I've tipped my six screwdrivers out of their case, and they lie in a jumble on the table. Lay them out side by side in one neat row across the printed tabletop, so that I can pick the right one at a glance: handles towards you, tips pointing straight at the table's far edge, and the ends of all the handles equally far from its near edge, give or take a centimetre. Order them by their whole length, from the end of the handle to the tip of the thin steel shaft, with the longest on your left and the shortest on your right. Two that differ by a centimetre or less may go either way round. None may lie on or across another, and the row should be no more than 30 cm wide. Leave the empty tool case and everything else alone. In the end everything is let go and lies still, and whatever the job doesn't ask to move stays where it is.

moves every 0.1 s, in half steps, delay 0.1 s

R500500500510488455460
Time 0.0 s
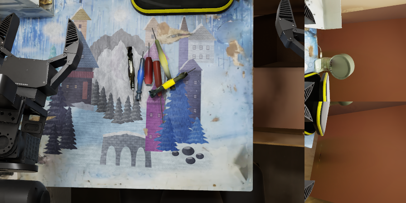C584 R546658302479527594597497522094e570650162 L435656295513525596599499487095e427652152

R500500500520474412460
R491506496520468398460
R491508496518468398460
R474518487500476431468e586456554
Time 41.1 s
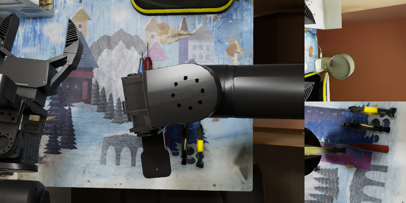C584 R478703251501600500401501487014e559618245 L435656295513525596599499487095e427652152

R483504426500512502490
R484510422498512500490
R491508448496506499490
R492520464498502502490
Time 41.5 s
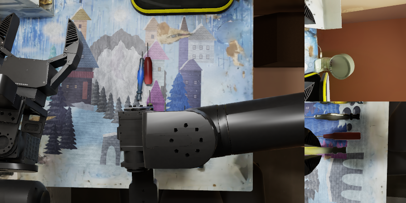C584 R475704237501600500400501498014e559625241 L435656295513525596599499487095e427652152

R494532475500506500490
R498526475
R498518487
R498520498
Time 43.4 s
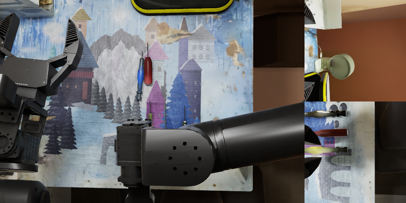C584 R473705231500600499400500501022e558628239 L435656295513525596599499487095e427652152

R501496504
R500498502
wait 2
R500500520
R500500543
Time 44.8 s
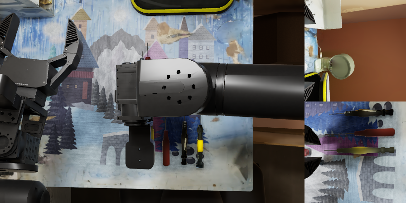C584 R474704256500600499400500500022e556620244 L435656295513525596599499487095e427652152

R498498542
R500500524
R499500518
R497500518
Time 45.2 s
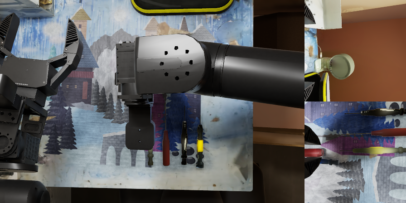C584 R474704263500600500400500500022e554618246 L435656295513525596599499487095e427652152

R498500520
R499500518
R499500516
R497500516
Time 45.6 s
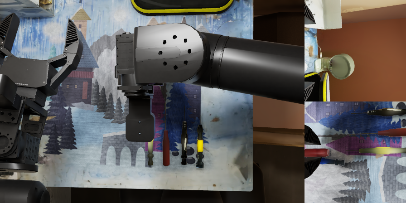C584 R474704266500600499400500500022e553617246 L435656295513525596599499487095e427652152

R497500516
R498498512
R499498506
Re499508496
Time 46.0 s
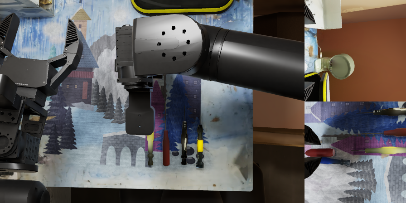C584 R474704269500600500400500500022e552616247 L435656295513525596599499487095e427652152

Re499508496
R498504498
hold
hold
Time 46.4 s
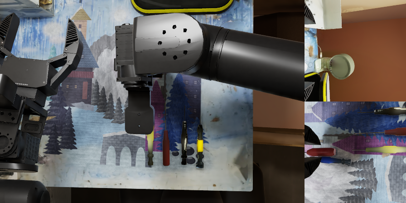C584 R474704269500600500400500501022e551617246 L435656295513525596599499487095e427652152

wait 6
R500506500
R500512500
R500510498
R500512498
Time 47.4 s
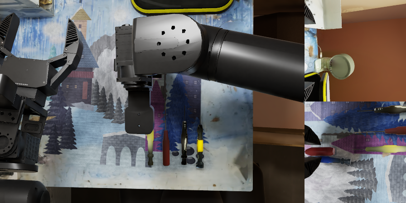C584 R474705269500600500400500500022e551617246 L435656295513525596599499487095e427652152

R500514498
R502512498
R502512498
R500514498
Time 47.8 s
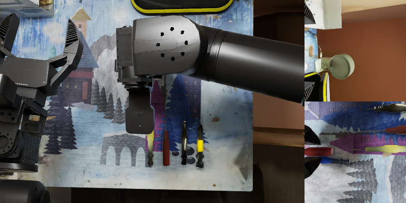C584 R474707269500600500400500500022e550618246 L435656295513525596599499487095e427652152

R502512498
R502508498
R502506500
R507504497
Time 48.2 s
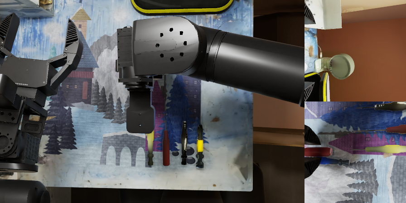C584 R474709269500600500400500500022e550618245 L435656295513525596599499487095e427652152

R513502498
R514502499
R514502501
R514504501
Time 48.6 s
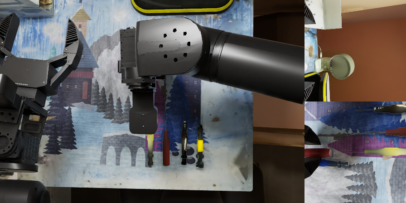C584 R475709269499600499400499500022e551618245 L435656295513525596599499487095e427652152

R508504501
R502504500
R502510500
R502514500
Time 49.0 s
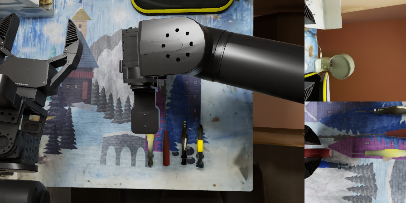C584 R475709269499600500400499500022e552618245 L435656295513525596599499487095e427652152

R504514499
R504510499
R502504500500500498477
R500502498500500498477
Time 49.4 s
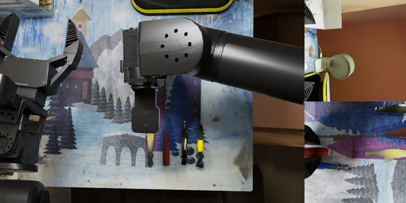C584 R476711269500600500400500500020e551619245 L435656295513525596599499487095e427652152

R500502498500500500483e503508494
R502502500500500500483e503508494
R502502498500500500483
R504496501
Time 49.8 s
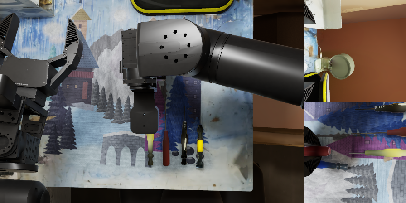C584 R475711269500600500400500500018e551620245 L435656295513525596599499487095e427652152

R504490501
R500484500
R498482502
R497484504
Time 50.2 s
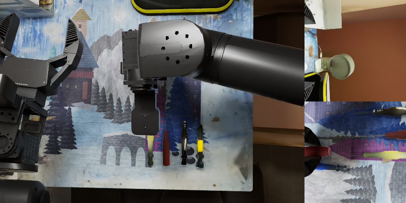C584 R476710268501600500400501500018e552619245 L435656295513525596599499487095e427652152

R497490506
R497492504
R497494504
R497494504
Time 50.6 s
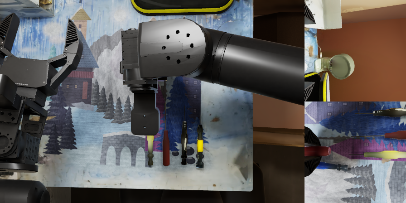C584 R476708268501600500400501500018e552619245 L435656295513525596599499487095e427652152

R497496504
R497496504
hold
hold
hold
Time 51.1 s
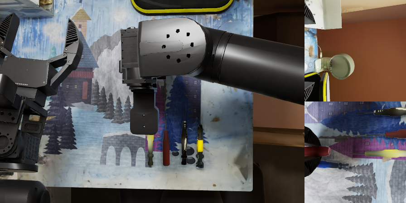C584 R476708269500600500400500500018e553619245 L435656295513525596599499487095e427652152

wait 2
R510486490
R520470479
R531474463
R539486450
R546498445
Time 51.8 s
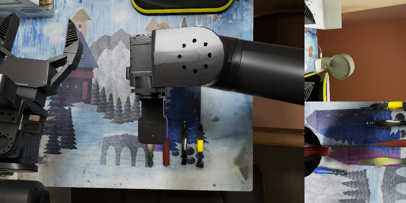C584 R481703264501600500400501501018e560619244 L435656295513525596599499487095e427652152

R544500445
R547502443498500500490
R547500443
R547500443
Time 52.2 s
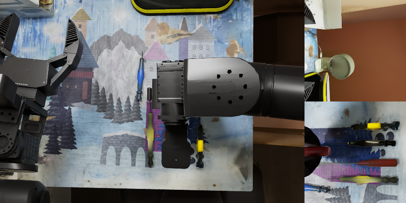C584 R491703254500600500400500501018e573621240 L435656295513525596599499487095e427652152

R547502443500500502490
R547502443
R547502441
R547500443498500500490
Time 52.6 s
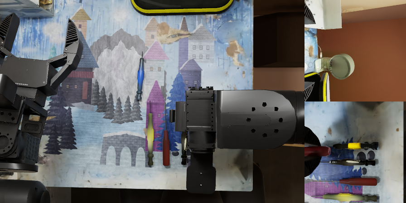C584 R501703244500600501400500501018e584621235 L435656295513525596599499487095e427652152

R549502442
R547502443
R547502441498502500490
R547506443
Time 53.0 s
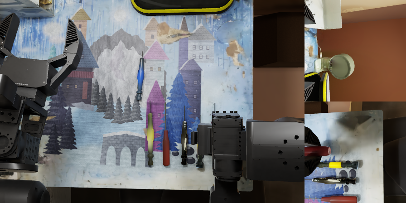C584 R511703233500600501400500502018e594621229 L435656295513525596599499487095e427652152

R545510443
R527508464
R515520474
R514530480
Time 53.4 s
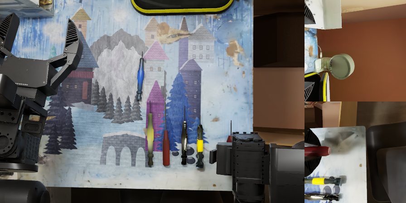C584 R518705225501600500400501503018e601620223 L435656295513525596599499487095e427652152

R516526480
R508518491
R502520498
R500514498498500500514
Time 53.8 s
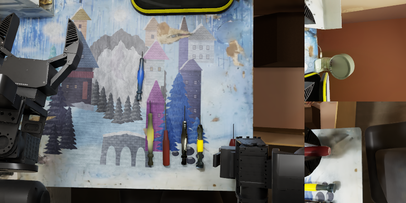C584 R520709223500600500400500503018e602620221 L435656295513525596599499487095e427652152

R499506496498500500509
R498502498500500502507
hold
hold
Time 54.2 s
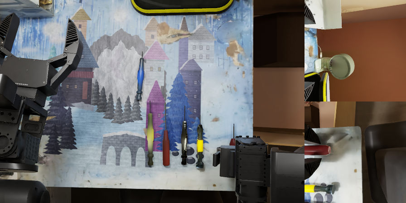C584 R520711223500600500400500503025e601621221 L435656295513525596599499487095e427652152

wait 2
R500490498
R500480498
R500468502
R497462506
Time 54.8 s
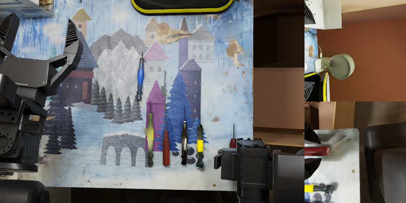C584 R520708222500600499400500502026e602620221 L435656295513525596599499487095e427652152

R497474508
R499490506
R501498504
R499498504
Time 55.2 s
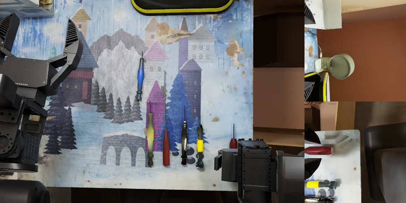C584 R520705222500600499400500502026e603619221 L435656295513525596599499487095e427652152

R499498504
R499498504
R499498504
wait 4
R483500513
R466500529
R454500541500502500500
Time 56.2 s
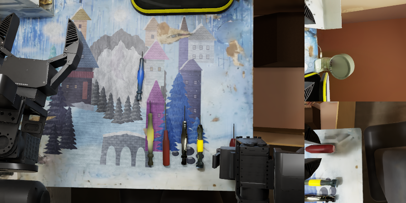C584 R518704224500600499400500503026e601620223 L435656295513525596599499487095e427652152

R451500544
R449500546
R449502546502502500500
R449502546
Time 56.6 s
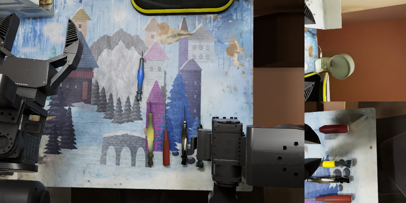C584 R508704232499600499400500504026e592622229 L435656295513525596599499487095e427652152

R449500544
R449500546502502500500
R449502544
R452502542
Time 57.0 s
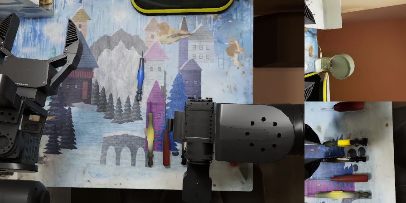C584 R497704241499600499400499505026e582624234 L435656295513525596599499487095e427652152

R449500544500502500500
R449500546
R449500546502502502500
R449502546
